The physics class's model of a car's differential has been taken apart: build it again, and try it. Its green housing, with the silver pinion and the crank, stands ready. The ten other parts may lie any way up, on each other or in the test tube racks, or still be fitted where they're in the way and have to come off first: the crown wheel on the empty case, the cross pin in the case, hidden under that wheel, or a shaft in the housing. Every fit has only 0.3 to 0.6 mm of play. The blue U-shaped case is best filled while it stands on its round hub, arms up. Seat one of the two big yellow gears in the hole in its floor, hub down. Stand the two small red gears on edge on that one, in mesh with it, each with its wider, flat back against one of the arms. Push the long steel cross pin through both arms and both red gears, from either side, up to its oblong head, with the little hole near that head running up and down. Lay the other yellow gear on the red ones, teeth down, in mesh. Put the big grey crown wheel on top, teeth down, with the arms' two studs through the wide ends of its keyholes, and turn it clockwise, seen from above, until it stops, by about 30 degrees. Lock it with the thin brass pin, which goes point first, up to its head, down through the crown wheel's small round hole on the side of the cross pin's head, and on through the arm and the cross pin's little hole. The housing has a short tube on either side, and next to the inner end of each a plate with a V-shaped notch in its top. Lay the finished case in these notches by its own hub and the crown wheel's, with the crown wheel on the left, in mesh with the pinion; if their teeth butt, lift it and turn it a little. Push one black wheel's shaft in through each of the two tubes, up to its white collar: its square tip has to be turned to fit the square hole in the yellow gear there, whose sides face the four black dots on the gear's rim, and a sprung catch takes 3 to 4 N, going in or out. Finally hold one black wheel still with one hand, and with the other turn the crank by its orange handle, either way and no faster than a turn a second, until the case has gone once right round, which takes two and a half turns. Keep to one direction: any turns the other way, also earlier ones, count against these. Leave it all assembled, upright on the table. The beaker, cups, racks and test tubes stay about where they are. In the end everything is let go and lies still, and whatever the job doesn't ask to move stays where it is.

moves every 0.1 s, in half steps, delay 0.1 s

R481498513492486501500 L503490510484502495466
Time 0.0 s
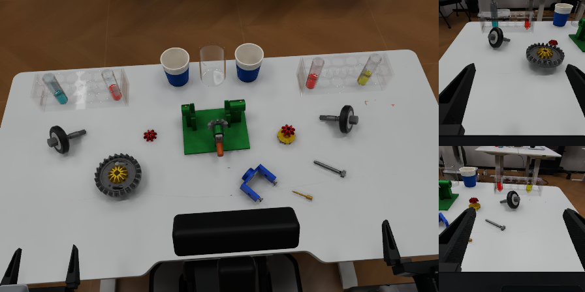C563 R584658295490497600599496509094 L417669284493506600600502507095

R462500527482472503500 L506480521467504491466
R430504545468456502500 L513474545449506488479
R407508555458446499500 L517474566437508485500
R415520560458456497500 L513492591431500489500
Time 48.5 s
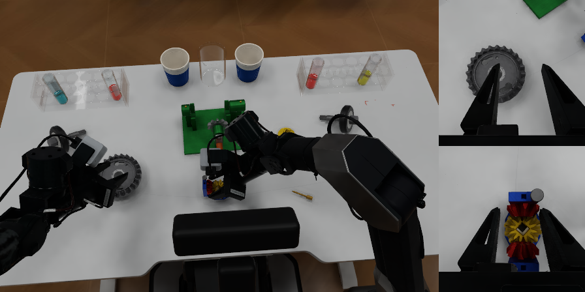C563 R492694324435575492497508600042 L443674326539564566586500449042

R521436510507502509490
R525446514508502507490
R550472532506506504494
R573490548504510502500
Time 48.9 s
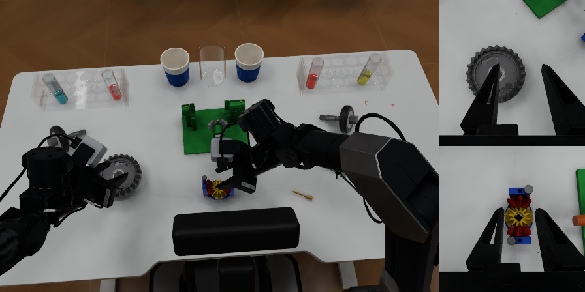C563 R496684326431572495497504600032 L443674326539564566586500449042

R606510560502516502500
R624522562500516502500
R638528557500520502500
R641528549500522502500
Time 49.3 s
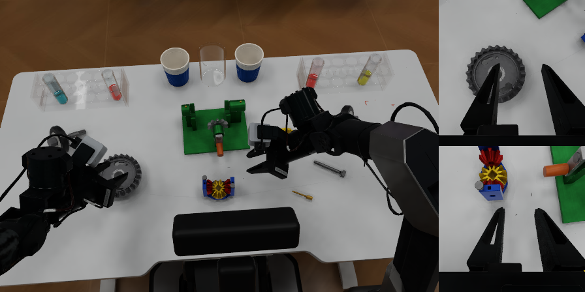C563 R513685335430571500503502600031 L443674326539564566586500449042

R644528533500524504500
R644530525502524506500
R646530511503526508500
R646528499503530510500
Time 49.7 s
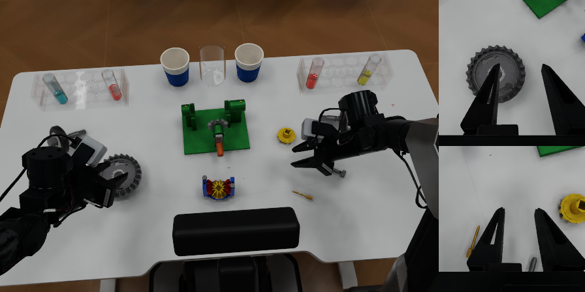C563 R543692342428568512517501598031 L443674326539564566586500449042

R642524485505532510500
R636522474507534511500
R613518471505530508500
R591516469505526508500
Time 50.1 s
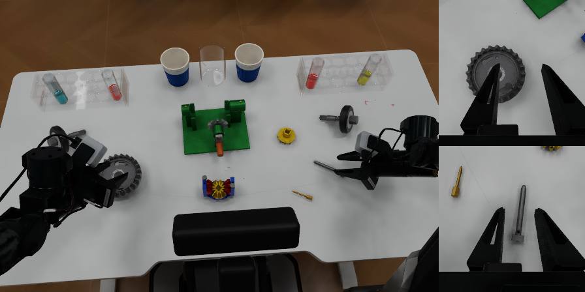C563 R569697339427562529536499593031 L443674326539564566586500449042

R554518480502516506500
R527524486496512504500
R508516495
R504506496
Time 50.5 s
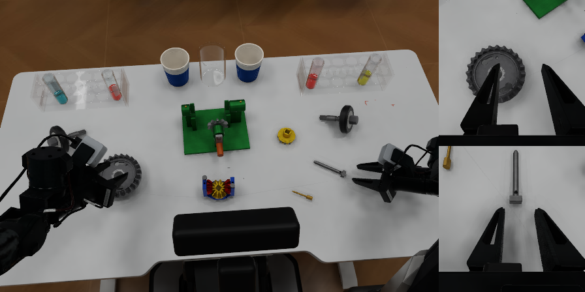C563 R578700336428559536545499590031 L443674326539564566586500449042

R504500500
hold
hold
hold
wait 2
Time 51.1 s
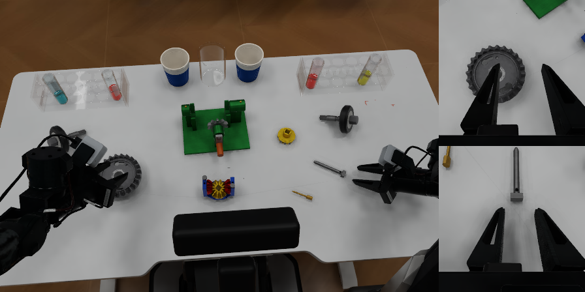C563 R579701336428559537545500589031 L443674326539564566586500449042

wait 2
R488510505
R477518508
R469522506
R469522506
R476518504
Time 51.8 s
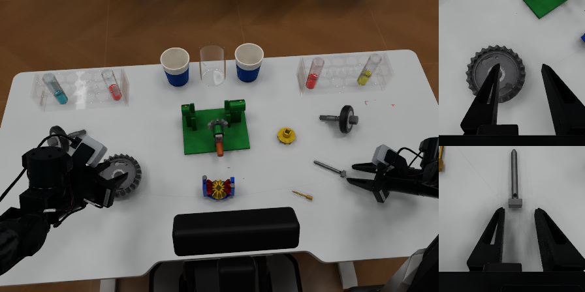C563 R576703338428558538546499589031 L443674326539564566586500449042

R482512503
R490506501
R496502500
hold
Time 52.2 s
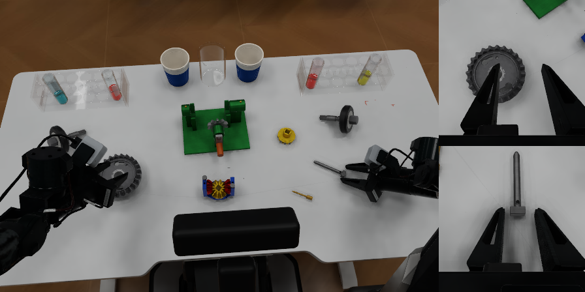C563 R573705338428558538546499589031 L443674326539564566586500449042

hold
R496502500500498502500
R494502500
R494504498
R494502498500496502500
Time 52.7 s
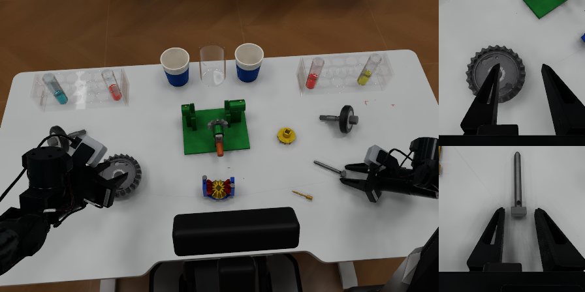C563 R573706338427558537546500589031 L443674326539564566586500449042

R496504496
R498504498
hold
hold
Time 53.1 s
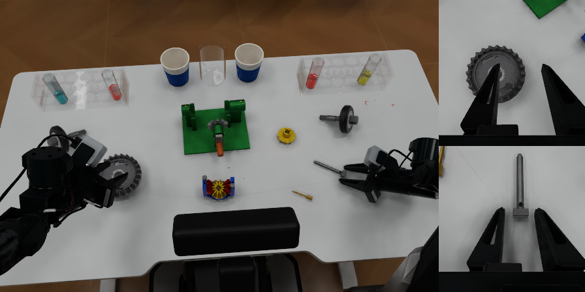C563 R572706338426557537544500590031 L443674326539564566586500449042

hold
hold
hold
R500502500500500500468
R500502500500500500468
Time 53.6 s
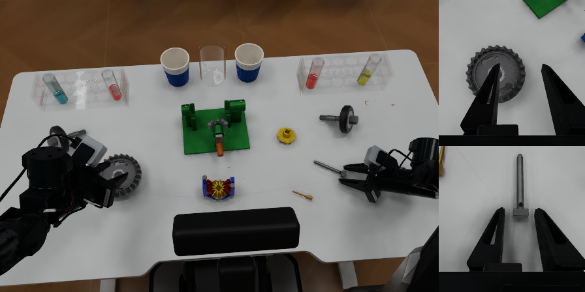C563 R572706338426556536544500590024 L443674326539564566586500449042

R500502500500500498483
R500502500500500498485
R500502500500500498485
R500502500500500498485
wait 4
R500482500 L524512506498516500500
R500462500 L545522512498532500500
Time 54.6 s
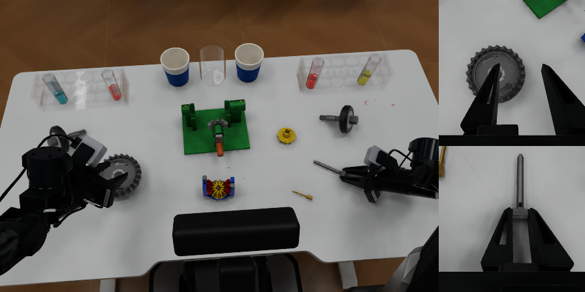C563 R572705338426556536544501590015 L444674326540564565585500448042

R470462500502490500490 L575546516496554500500
R440466503506480502490 L599558518496570498500
R400476492504468502490 L612576509499580492500
R377480484504460502490 L616582501501584486500
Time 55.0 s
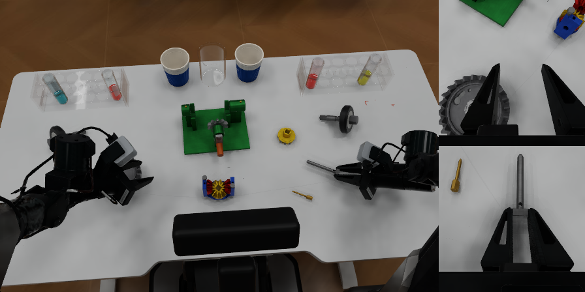C563 R565701337424558529536502593015 L459682328564563544556500417042

R362478471506454502490 L597580489501570484500
R361478461506454504490 L581572486501558484500
R379480457504460504490 L555552484501540486500
R397482458504468504490 L539536489501526490500
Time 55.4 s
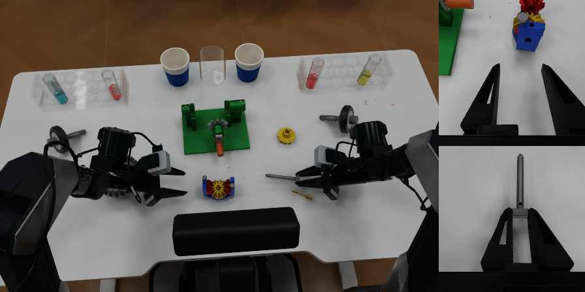C563 R540699331418557506509502600015 L478695326584554510512499401042

R428486474504482504490 L519518493500514494500
R447488486504490504490 L508506499
R472492496
R488492497
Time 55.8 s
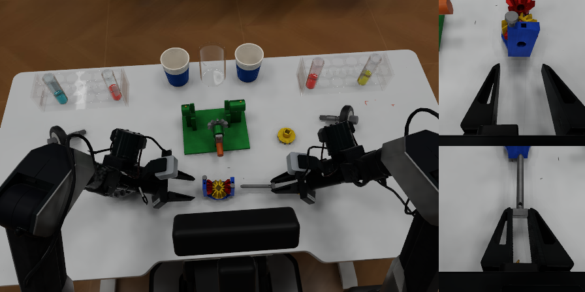C563 R527698326418557498498501600015 L481699325586551502503499400042

R496492500
R498492500
R498490500
R498490502
R498494502
R498494500
R498494500
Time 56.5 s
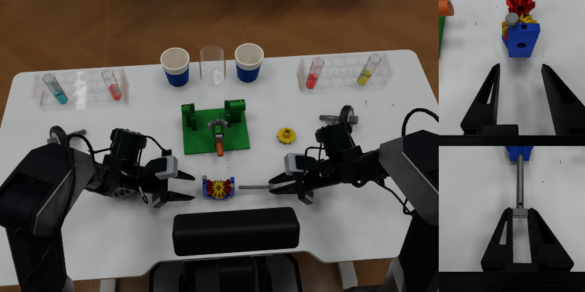C563 R526698326418557497497501600015 L481699325586551502503499400042

hold
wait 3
L502498504500498500500
L502496506
L500496506
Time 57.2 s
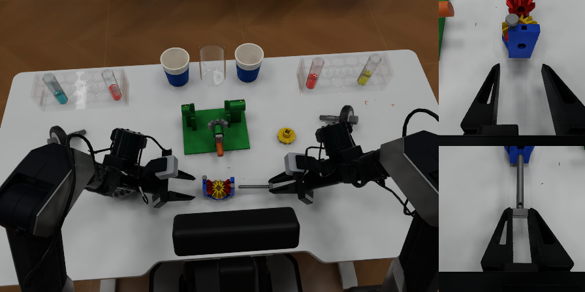C563 R526697326417556497497500600015 L481699325586551502503499400042

hold
hold
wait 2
L512506497
L525512494500502502500
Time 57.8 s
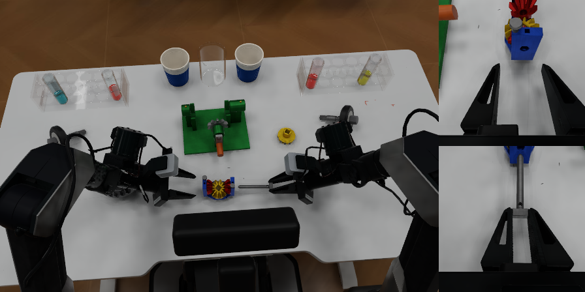C563 R526697326417556497497500600015 L482698326586550503504500400042

L533516492
L531518494
L520514496
L514512495
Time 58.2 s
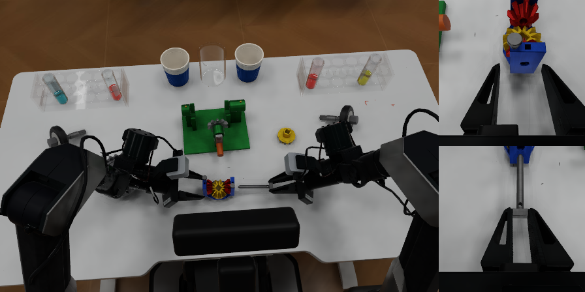C563 R526697326417556497497500600015 L487700325586551502503500400042

L506508498
L502504498
hold
hold
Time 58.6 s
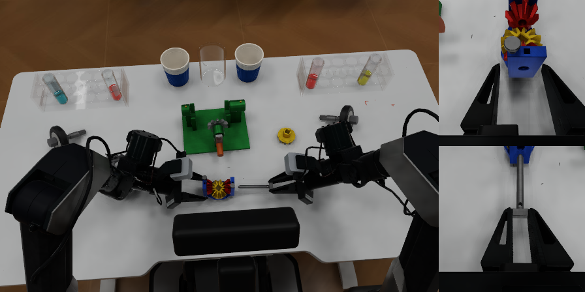C563 R526697326417556497497500600015 L489701325586551502502500400042

L500502500500500500460
L500502500500500500460
L500502500500500500473
L500502498500500500474
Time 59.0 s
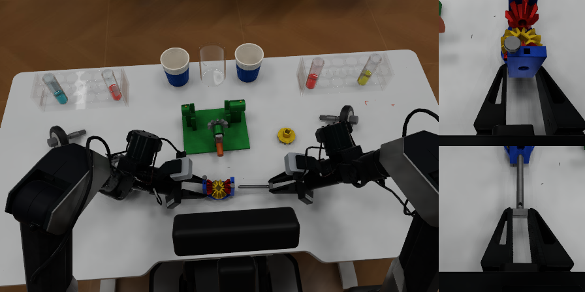C563 R526697326417556497497500600015 L489701325586551502502500400028

L500502498500500500474
hold
hold
hold
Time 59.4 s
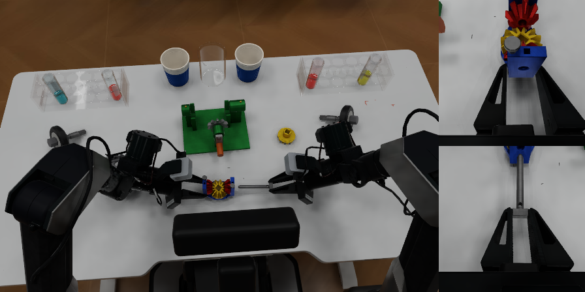C563 R526697326417556497497500600015 L489701325586551502502501400028

hold
R504488500
R508476501
R514492503
R518516505
R504522502
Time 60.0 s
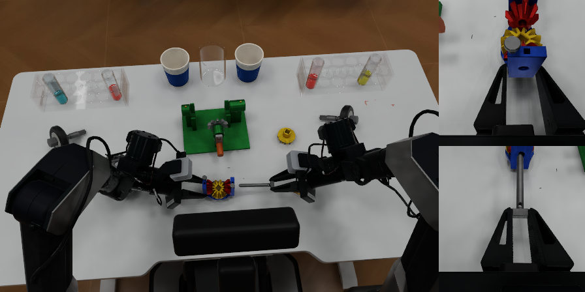C563 R527695326417555497496499600015 L489701325586551502502501400028

R488514499
R488506499
R496504496
R502504498
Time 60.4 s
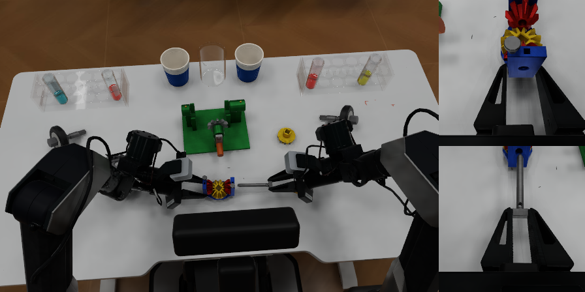C563 R525696326417555498497499600015 L489701325586550502502501400028

R502506498
R502506500
R502504498
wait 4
R498500502
R494500502
R492500501500498498490
R490500501
R488498501
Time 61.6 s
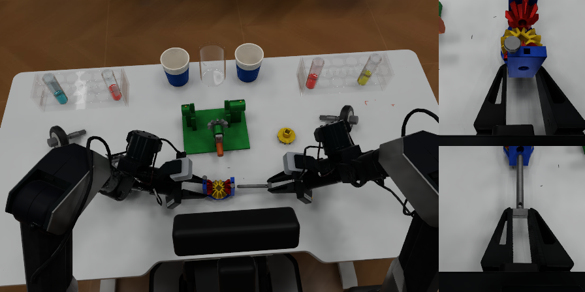C563 R525697326417556497497500600015 L489701325586550502502501400028

R488498499
R488498499
R488500501
R486498501
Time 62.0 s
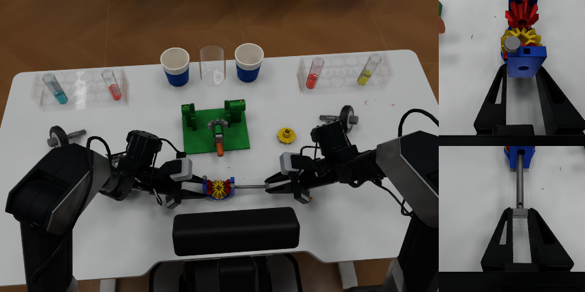C563 R524697326418557497497501600015 L489701325586550502503500400028

R482498501
R500500500500500500490
R500500500
hold
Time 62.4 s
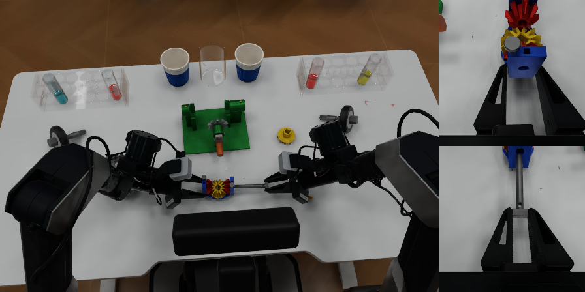C563 R523698326418557498498501600015 L488701325586550503503500400028

hold
R502498500502498502490
R506494500502496504490
R506494500
R502496502
R500498504
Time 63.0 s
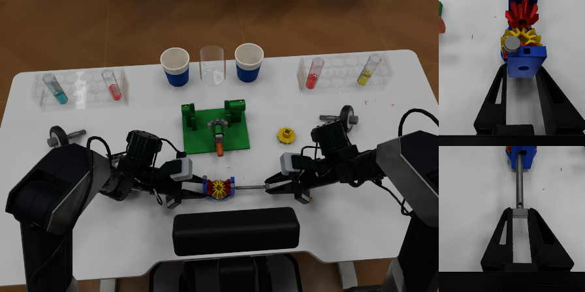C563 R524697326417556496496500600015 L489701325586550503503501400028

R502498504
hold
R502498504
R500498504
hold
R496500500
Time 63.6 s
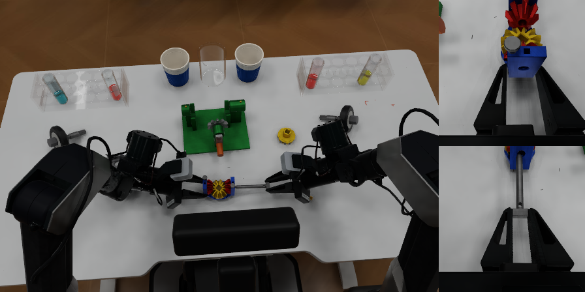C563 R524697326417556497496500600015 L489701325586550503503501400028

R490500497
R488502495
R486502495502498498490
R486502495
R486500495
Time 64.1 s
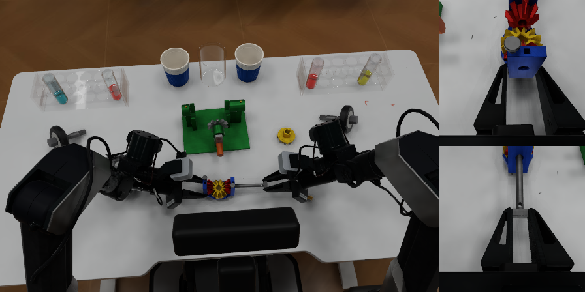C563 R522697327417556497496499600015 L489701325586550503503501400028

R486502495
R486502495
R484502495
R482502495
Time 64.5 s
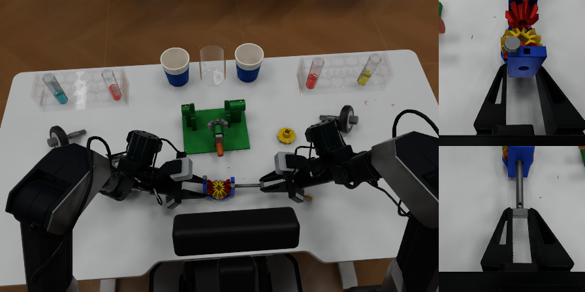C563 R520697326417556498496499600015 L489701325586550502502501400028

R486502495
R486502495
R484502495
R484502495
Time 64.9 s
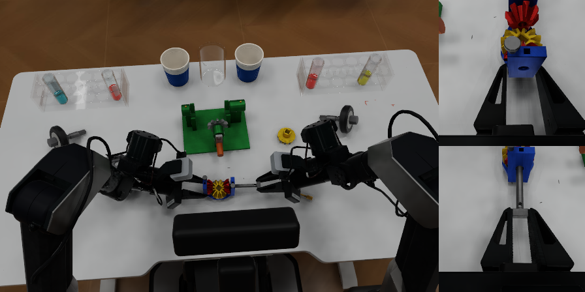C563 R518697326417556497496499600015 L489701325586550502503500400028

R480502494
R476502494
R500500500500500500490
R500500500 L506498498
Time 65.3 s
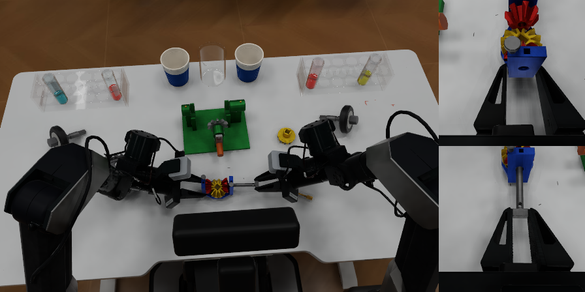C563 R518697327418557498498499600015 L488701325586550503503500400028

L506498498
L504500498
L504500496
R502504496 L504500496
R507506492498498500490 L504500496
R506506494 L504500496
R504504494 L504500498
R502502496
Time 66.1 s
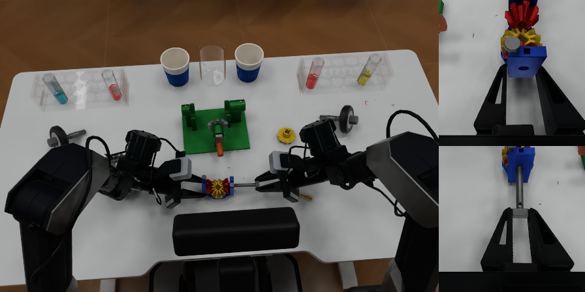C563 R518697327417556498497499600015 L488701325586551503503500400028

R500502496
R500502496
R500502496
hold
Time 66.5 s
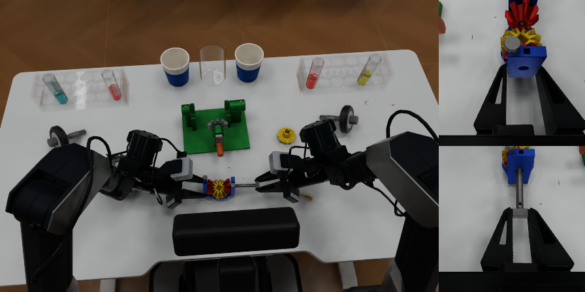C563 R518697326417556497496499600015 L489701325586551502502501400028

R496502498
R490500497
R486500497502498500490
R484500497
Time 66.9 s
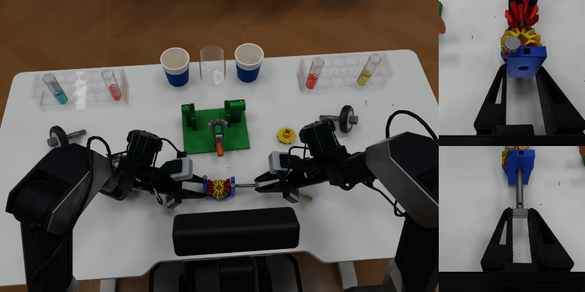C563 R517697326417556498497499600015 L489701325586551502502501400028

R482500497
R486500497
R484500495
R482500497
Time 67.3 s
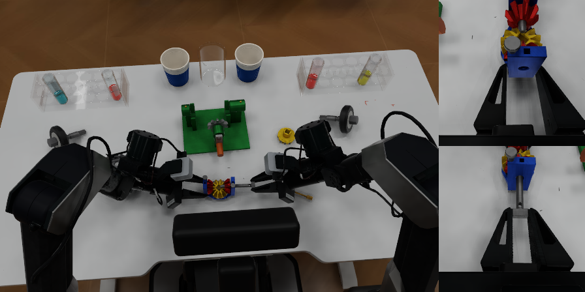C563 R515697326417556498496498600015 L489701325586551502502501400028

R486500495
R486500497
R484500497
R484500495
